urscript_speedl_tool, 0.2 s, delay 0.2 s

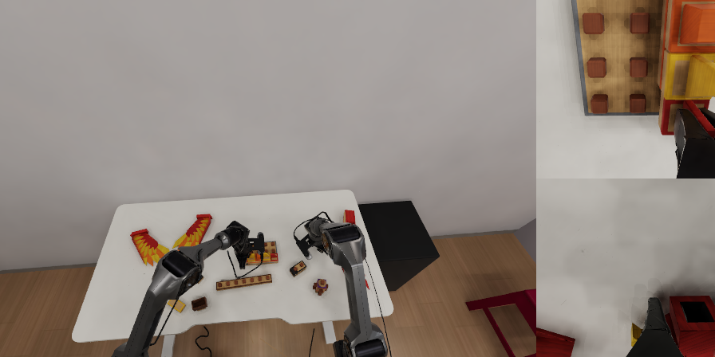R 210 1056 482, 22 97 12, -51 1 86, 47. L -111 1011 412, -1 100 0, 7 0 -100, 5. Camera 1073, -1 77 63, 100 1 0

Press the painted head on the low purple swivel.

speedl(in_tool([0.000, -0.001, 0.000, 0.00, 0.00, 0.00]), a=5) # right
rq_move(144) # right
speedl(in_tool([-0.001, -0.002, -0.008, 0.00, 0.00, 0.00]), a=5) # left
rq_move(255) # left
